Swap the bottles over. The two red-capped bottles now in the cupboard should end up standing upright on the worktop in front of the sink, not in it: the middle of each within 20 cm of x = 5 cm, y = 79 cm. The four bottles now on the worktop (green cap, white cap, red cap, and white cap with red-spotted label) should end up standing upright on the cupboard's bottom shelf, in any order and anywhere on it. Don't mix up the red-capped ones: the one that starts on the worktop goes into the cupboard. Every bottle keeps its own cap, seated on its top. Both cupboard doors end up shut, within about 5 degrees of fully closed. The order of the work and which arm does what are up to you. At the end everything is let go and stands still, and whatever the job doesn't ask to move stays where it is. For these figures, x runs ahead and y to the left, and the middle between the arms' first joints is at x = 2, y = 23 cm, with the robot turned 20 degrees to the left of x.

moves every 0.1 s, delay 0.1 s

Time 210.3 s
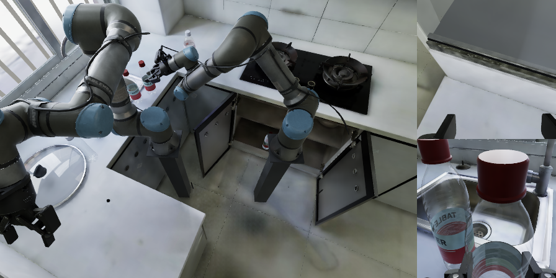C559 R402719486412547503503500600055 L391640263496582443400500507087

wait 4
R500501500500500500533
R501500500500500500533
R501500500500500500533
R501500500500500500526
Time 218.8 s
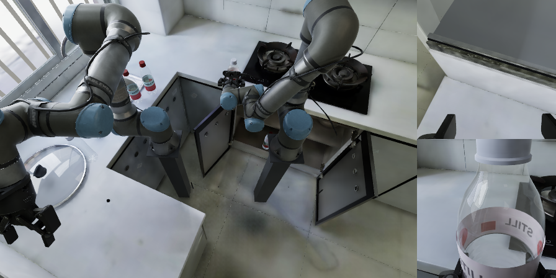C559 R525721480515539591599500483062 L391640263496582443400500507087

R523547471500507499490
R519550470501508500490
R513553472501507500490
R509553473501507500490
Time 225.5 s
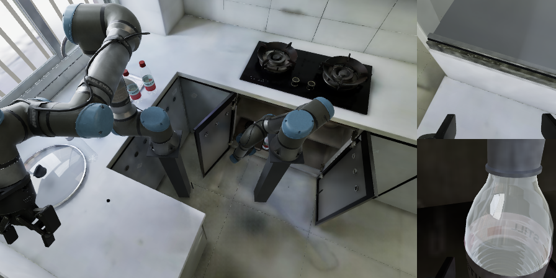C559 R591906533558539572578500437088 L391640263496582443400500507087

R494499488
R489496487
R487495489
R484494487
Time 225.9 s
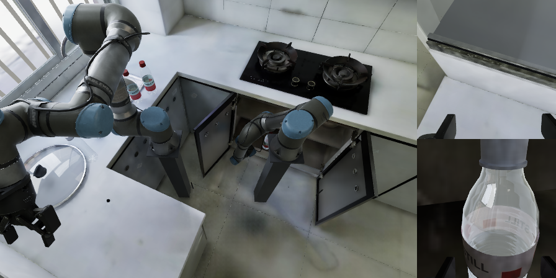C559 R589905529558539572578500437088 L391640263496582443400500507087

R483494485
R479493476
R477493469500499500500
R473495455502495499500
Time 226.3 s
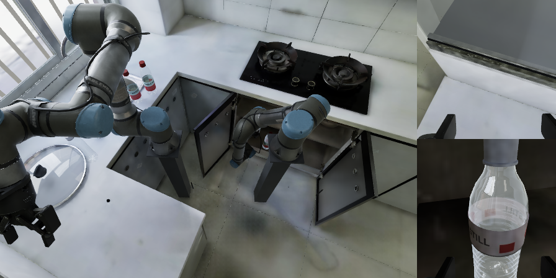C559 R583903521558539572578500437088 L391640263496582443400500507087

R472498445504492497500
R471503441506488496500
R471506445506486496500
R467506452506484496500
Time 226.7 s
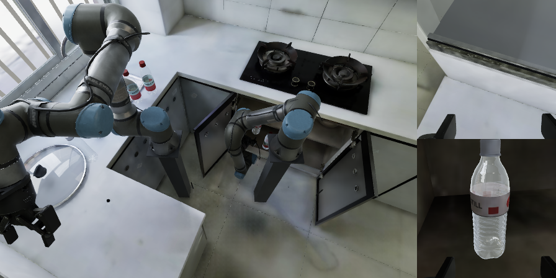C559 R573903502551533579584500446088 L391640263496582443400500507087

R465503454505483495500
R458493457504483496500
R452484458502484496500
R451471458502487497500
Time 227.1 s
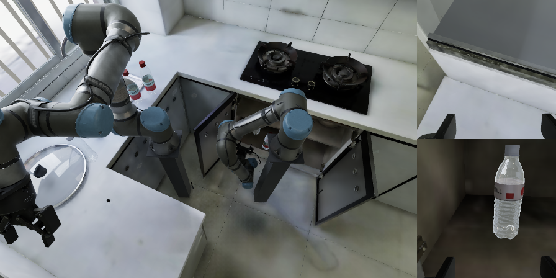C559 R560903484534526590594497465088 L391640263496582443400500507087

R452462457502488497500
R454453457502489498500
R455449457501490498500
R458445458501490499500
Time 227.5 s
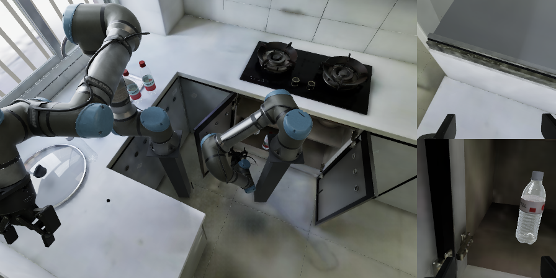C559 R543889469521522595598494480088 L391640263496582443400500507087

R459444459501490499500
R459443460501489499500
R459443460501489499500
R459443460500488499500
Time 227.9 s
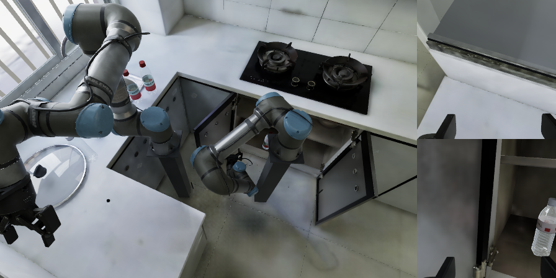C559 R528868454508521597599492493088 L391640263496582443400500507087

R459443460500487499500
R459443460499486498500
R458442460499486498500
R459442460498486498500
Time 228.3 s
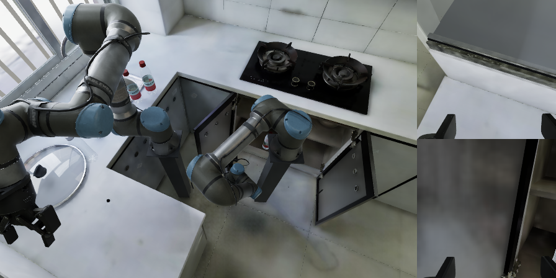C559 R513847439492521597599490510088 L391640263496582443400500507087

R459442460498485498500
R461442460497484498500
R461441460496484498500
R462441460496484498500
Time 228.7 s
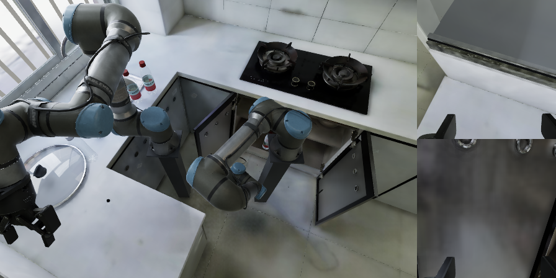C559 R499825424475525594595488529088 L391640263496582443400500507087

R463440459496483497500
R465440459496483497500
R466440458496483498500
R467440457497484499500
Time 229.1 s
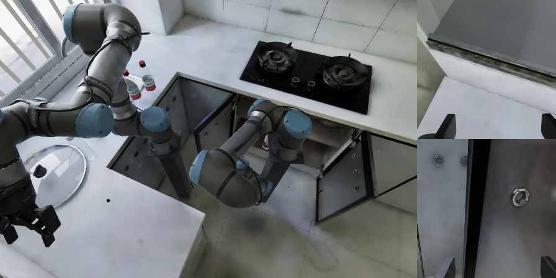C559 R486803409456531585586487549088 L391640263496582443400500507087

R468440456497484500500
R469440456498484501500
R469440455499484502500
R469440455499485502500
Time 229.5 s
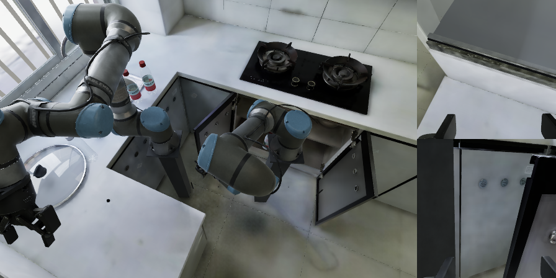C559 R474781393440533573574489566088 L391640263496582443400500507087

R469439455499486501500
R468440457500487501500
R466440457501488501500
R463444460500490501500
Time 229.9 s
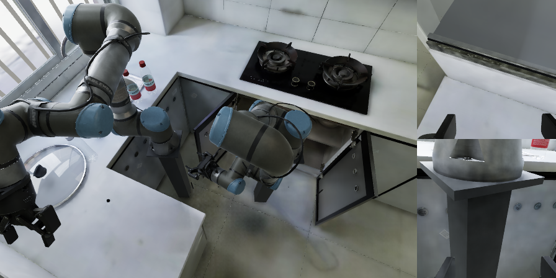C559 R463759377427533561561490578088 L391640263496582443400500507087

R461446462500491501500
R455452467500493501500
R451457469500495501500
R442463474499497500500
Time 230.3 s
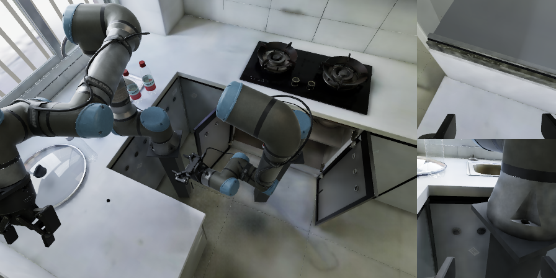C559 R448740363421532552552490585088 L391640263496582443400500507087

R436467476499497500500
R429471484
R426476489499498500500
R424480498498499499500
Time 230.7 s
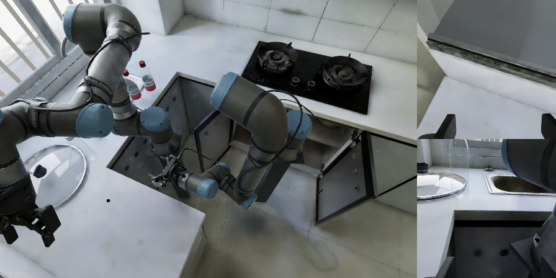C559 R424728355419532549549492587088 L391640263496582443400500507087

R423482502497499499500
R423484508497501499500
R423485510496501500500
R426487514496501500500
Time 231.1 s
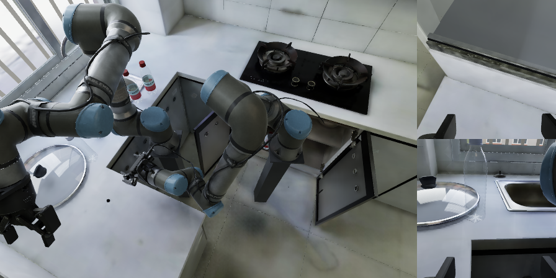C559 R395721355419535548549495587088 L391640263496582443400500507087

R428488516496501499500
R439490516497501498500
R447492515497501499500
R463495512
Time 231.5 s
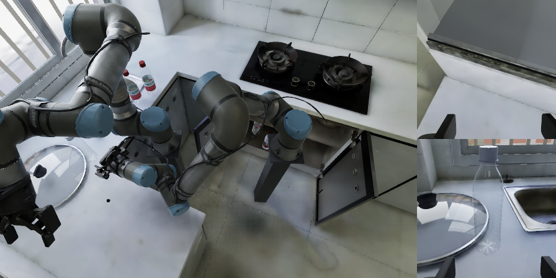C559 R370716360420538547550499587088 L391640263496582443400500507087

R471496510498500499500
R486498505
R494500503
hold
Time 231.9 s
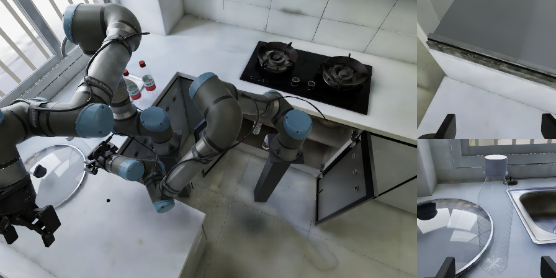C559 R361714363420539546550500587088 L391640263496582443400500507087

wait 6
R491507506
R481513512
R468519520
R463520523
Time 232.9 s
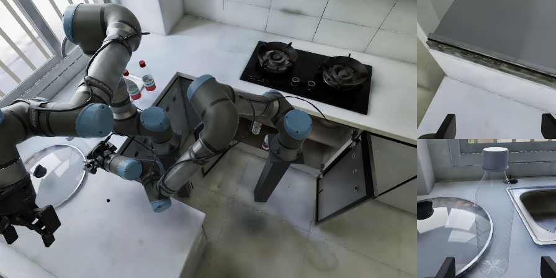C559 R356718366421540546550500587088 L391640263496582443400500507087

R462518524
R465514521
R474508515
R480505511
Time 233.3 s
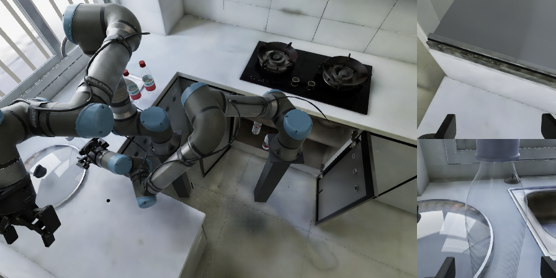C559 R343724374420539546550500587088 L391640263496582443400500507087

R490501505
R495500502
hold
hold
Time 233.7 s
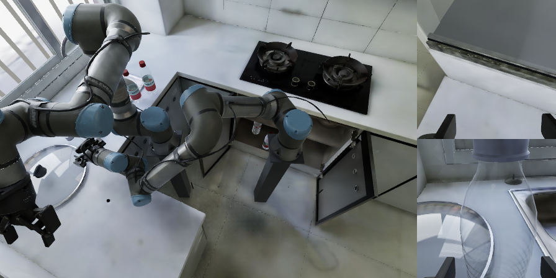C559 R340725377421540546550500587088 L391640263496582443400500507087

R500499500500500500460
R500499500500500500460
R500499500500500500460
R500498500500500501460
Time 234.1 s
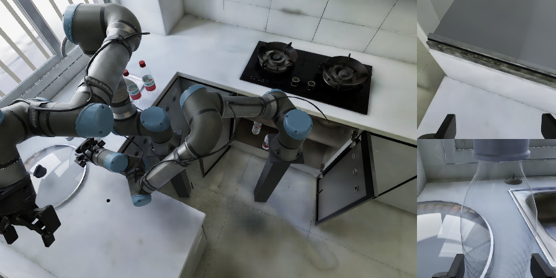C559 R340725376421540546550500587064 L391640263496582443400500507087

R500498500500500501460
R500499500500500500460
R500493500500500500460
R500486500500500500460
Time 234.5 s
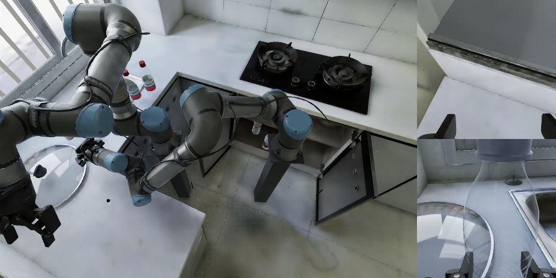C559 R340725376420539546550500587053 L391640263496582443400500507087

R500478500
R500476500
R500483500
R500491500
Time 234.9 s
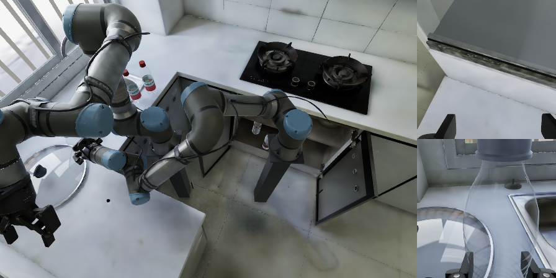C559 R340719376420540546550500587053 L391640263496582443400500507087

R500497500
R500497500
R500497500
R500498500
hold
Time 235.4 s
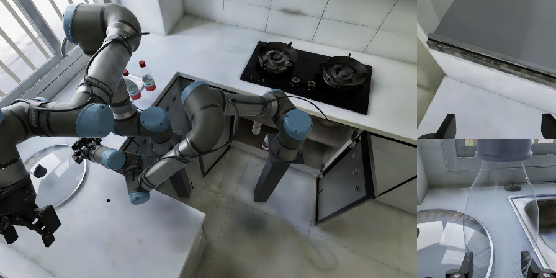C559 R340717376420539546550500587053 L391640263496582443400500507087

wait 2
R508493494
R517486489
R531475481500501500490
R540470477
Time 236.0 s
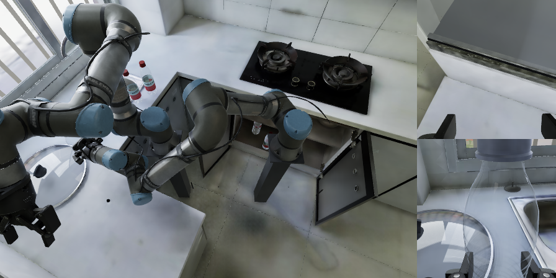C559 R344714374420539546550500587053 L391640263496582443400500507087

R552466474
R559465474500501500490
R567466477
R570468480
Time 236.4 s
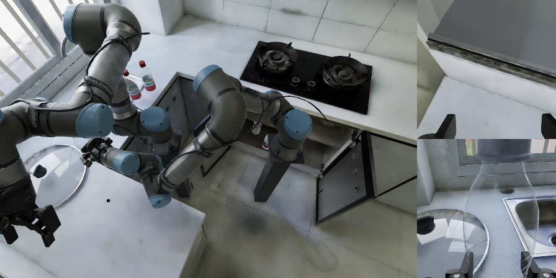C559 R363702365421539547551500586053 L391640263496582443400500507087

R573472485
R573474487
R575478490
R576480491
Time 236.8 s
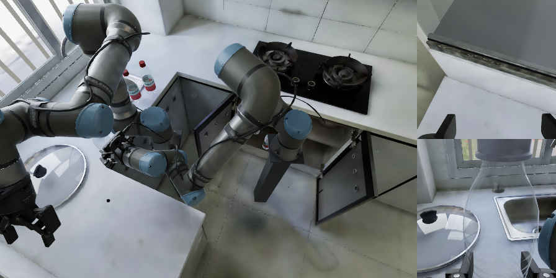C559 R390691359421539547551500586053 L391640263496582443400500507087

R577483494
R578486496500499500490
R578492501500498500490
R579497504500497500490
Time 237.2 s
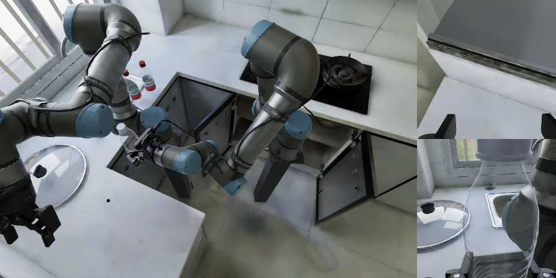C559 R419685358421539547551500586053 L391640263496582443400500507087

R575507514
R573515522
R562530532500503500490
R554538536500506500490
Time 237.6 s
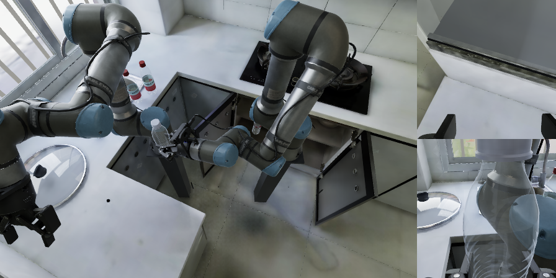C559 R447688364420539545549500587053 L391640263496582443400500507087

R540549541500509500490
R532553542500510499490
R524562539500513499490
R523566537501517500490
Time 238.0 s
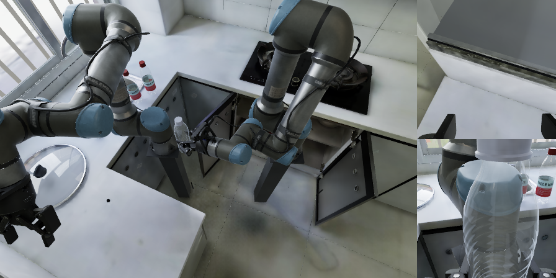C559 R461706378425540554558500581053 L391640263496582443400500507087

R522568533501520501490
R523567531501521501490
R525569529500522500490
R526570530500523500490
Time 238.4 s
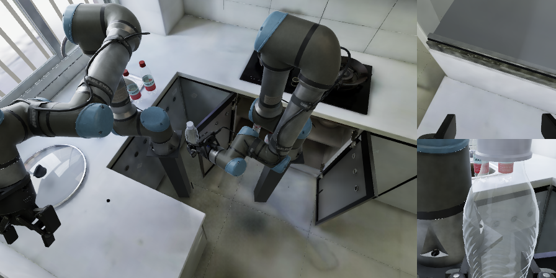C559 R470730390441539570577501564053 L391640263496582443400500507087

R527571531500522499490
R527571531501521499490
R527571531501519499490
R527571531501518500490
